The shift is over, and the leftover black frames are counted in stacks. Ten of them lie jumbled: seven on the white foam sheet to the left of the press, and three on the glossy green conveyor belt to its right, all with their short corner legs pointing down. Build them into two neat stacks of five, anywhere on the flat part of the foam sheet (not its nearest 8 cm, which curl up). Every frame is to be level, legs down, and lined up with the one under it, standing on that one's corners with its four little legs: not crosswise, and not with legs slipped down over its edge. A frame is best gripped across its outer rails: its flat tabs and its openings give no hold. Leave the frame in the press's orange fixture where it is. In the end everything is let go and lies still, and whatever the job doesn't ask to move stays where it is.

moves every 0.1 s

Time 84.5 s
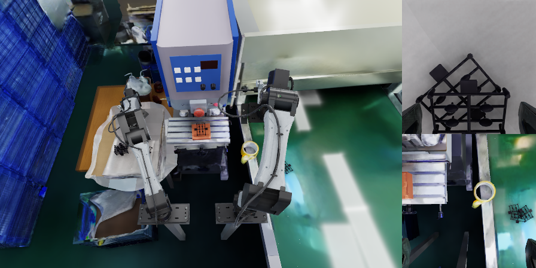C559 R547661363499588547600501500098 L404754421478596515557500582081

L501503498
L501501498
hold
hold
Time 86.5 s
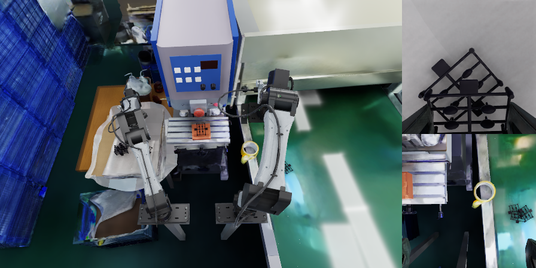C559 R547661363499588547600501500098 L405754420478597514558501582062

L495442494505501502490
L492453481503507500490
L490469470500513499490
L485487455496523496490
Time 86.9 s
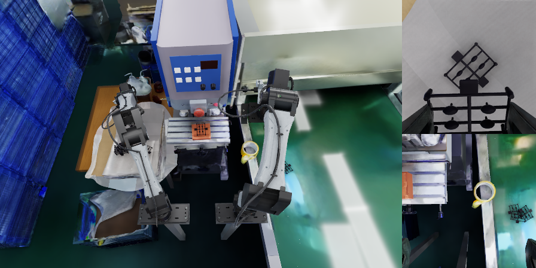C559 R547661363499588547600501500098 L404739417478596518563500578062

L479495449495530495490
L477495447495537495490
L479491449496542496490
L484488455498542497490
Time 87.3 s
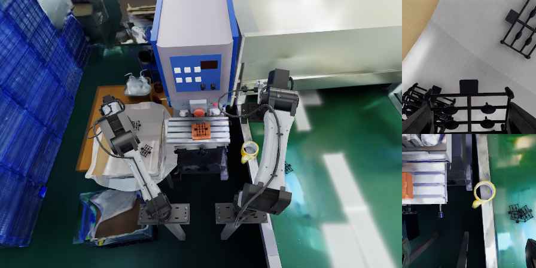C559 R547661363499588547600501500098 L395740394488599512584504554062

L488488460498541497490
L492490467499534498490
L494492470499528498490
L498498476500519497490
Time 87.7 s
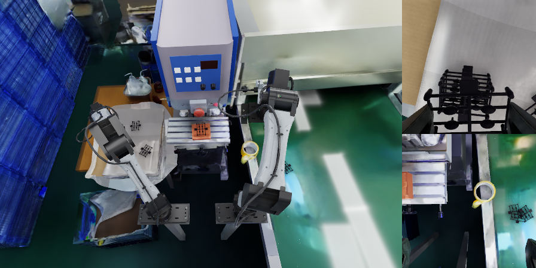C559 R547661363499588547600501500098 L390738383492599510597505526062

L500501483501512497490
L502510491501507496490
L503518497501504496490
L502515501502502496490
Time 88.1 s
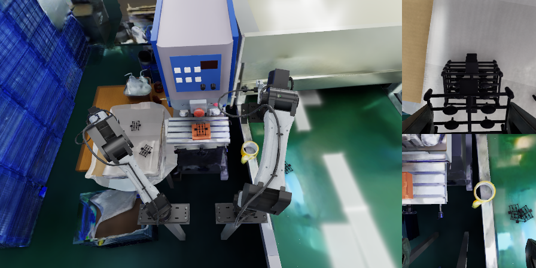C559 R547661363499588547600501500098 L389740380493599509598505518062

L503515500502501496490
L505514498501500495490
L505512497501500495490
L505512497500499495490
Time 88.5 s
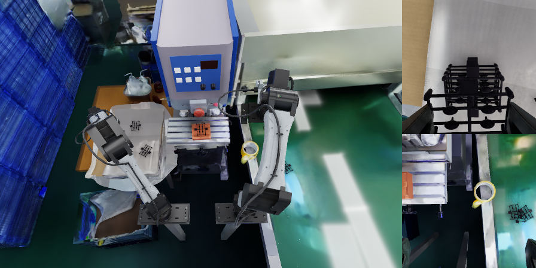C559 R547661363499588547600501500098 L389740380494599510598505517062

L505512497500499495490
L505511496500499496490
L504507497500499497490
L502503499
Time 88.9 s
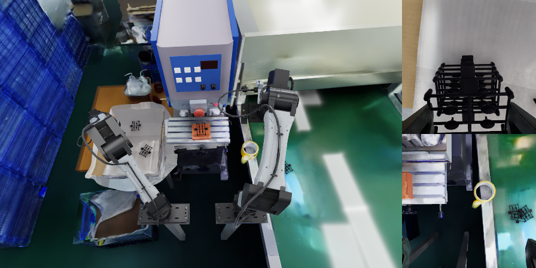C559 R547661363499588547600501500098 L390743379497599510598501517062

hold
L499499502
L499498501
L498498501
L498498501
L499498501
L498498501
L498498501
L499498501
L499498501
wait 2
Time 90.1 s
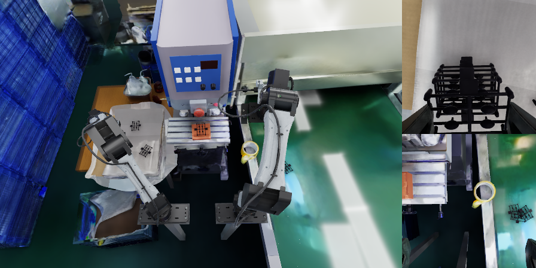C559 R547661363499588547600501500098 L390743380497599510598501517062

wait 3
L500497500
L500494499499500500490
L499495499497501499490
L499498498496501498490
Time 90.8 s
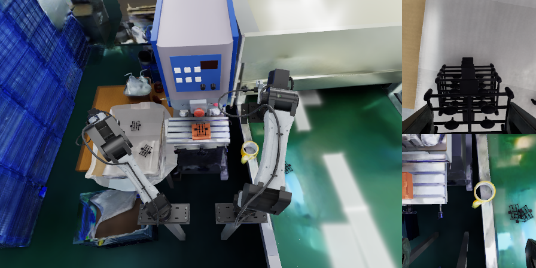C559 R547661363499588547600501500098 L390741381497599511598501518062

L500503497495501498490
L503510494495501497490
L504511492495501497490
L503508493496501498490
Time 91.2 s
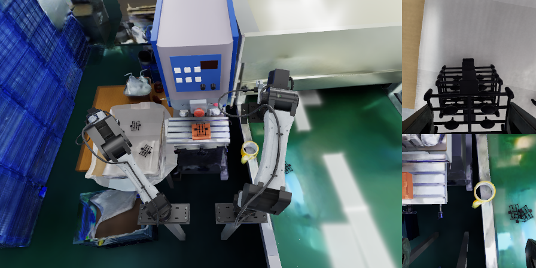C559 R547661363499588547600501500098 L390743380499600508598499518062

L501504496
L500502497
L500503497
L501503496
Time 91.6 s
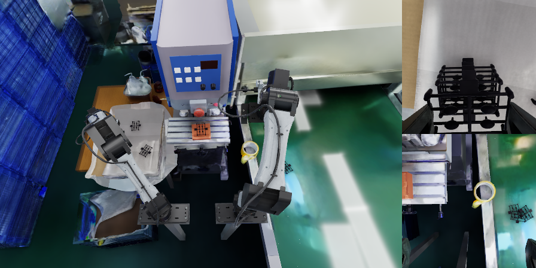C559 R547661363499588547600501500098 L390743380500600508598499518062

L501504496
L501503497
L500502498
hold
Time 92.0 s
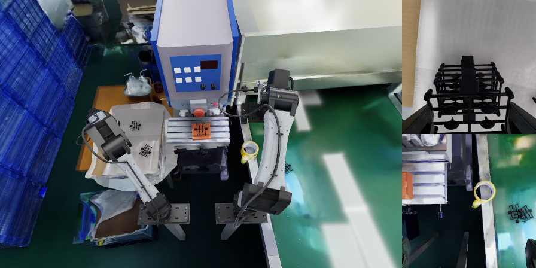C559 R547661363499588547600501500098 L390743380500600506598499517062

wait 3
L500501499
L500503499
L500506499
L501508499
L501509499
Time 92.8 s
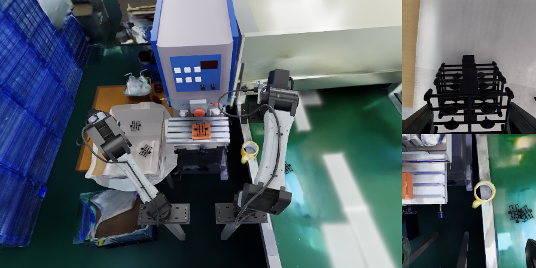C559 R547661363499588547600501500098 L390744379500600506599499517062

L501508499
L501507499
L501505499
L501505499
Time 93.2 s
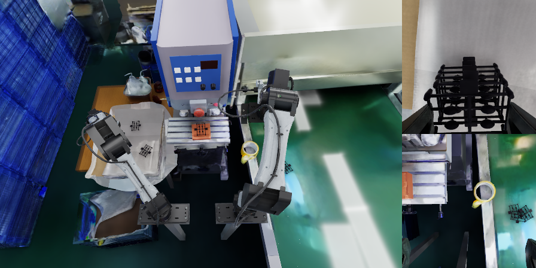C559 R547661363499588547600501500098 L389745380500600506599499517062

L502504499
L502504499
L501504499
L501502500
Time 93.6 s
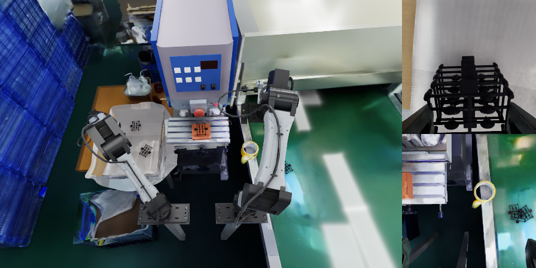C559 R547661363499588547600501500098 L390746379500600506599499517062

hold
hold
hold
hold
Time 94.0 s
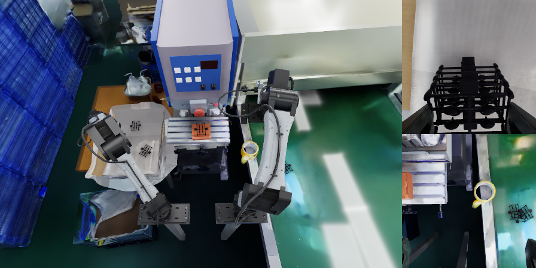C559 R547661363499588547600501500098 L390746379500600506599499517062

L500500500499500500521
L500500500499500500521
L500499500499500500515
hold
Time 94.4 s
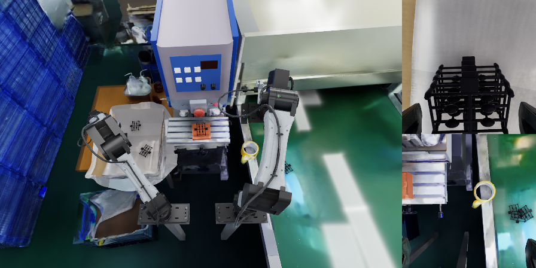C559 R547661363499588547600501500098 L390746379500600505599499517081

hold
hold
R503505500500500500484 L498492503502500501500
R506511500500501500484 L496486505503499502500
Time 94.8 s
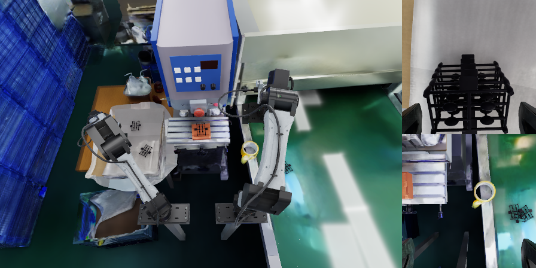C559 R547661363499588547600501500091 L390746379500600505599499517081

R513524501500503499492 L497476505504500503500
R519532502501505499500 L498465504504500503500
R527542504501513497500 L500462508505500504500
R533548507502519495500 L501461514506500504500
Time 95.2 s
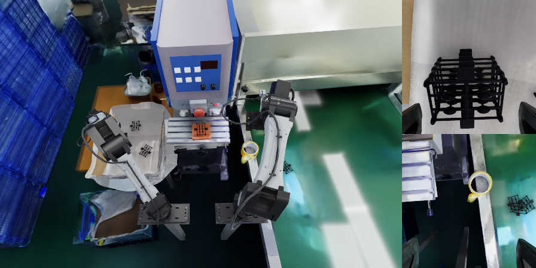C559 R552672361501590543600502494083 L390744378501600504599498517081

R539554509503527493500 L504471528507501505500
R544556511503532492500 L508483539508502504500
R548555512503536491500 L516495554509504504482
R550554514504537490500 L519506564510504503482
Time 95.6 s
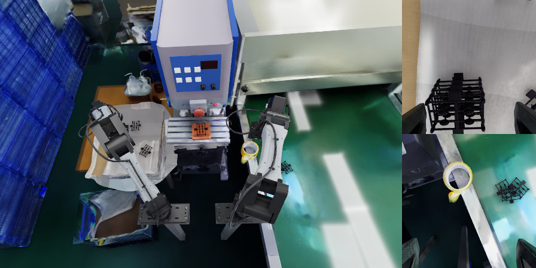C559 R563696361518592535593495465083 L393739390496599511599502513069

R551557513502538491500 L520516565510504502487
R551559511501539491500 L519518563510503501500
R551558510501539491500 L514512554509502501500
R550559509501539491500 L510506548509501500500
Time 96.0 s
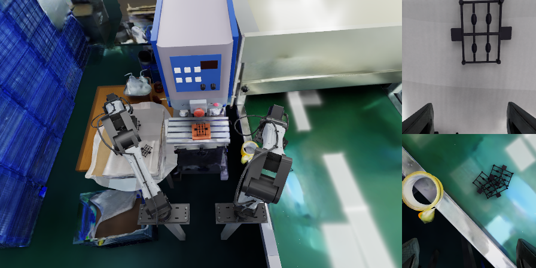C559 R574714363531592522578489438083 L399746405496599515600503508062

R549560507500539491500 L507503537508500500500
R548561505499539491500 L506503527506499499500
R545561503499539492500 L505506517504499499500
R544558505499539491500 L503509512504499499500
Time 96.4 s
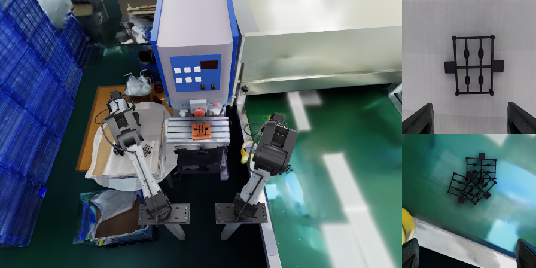C559 R585738364539592502551480416083 L401748413495598519600504508062

R541551508501534491500 L503506508503500499500
R536549506501528492500 L502503508504500499500
R527543501500520493500 L503501508504500499500
R520538498500513494500 L503500508504500499500
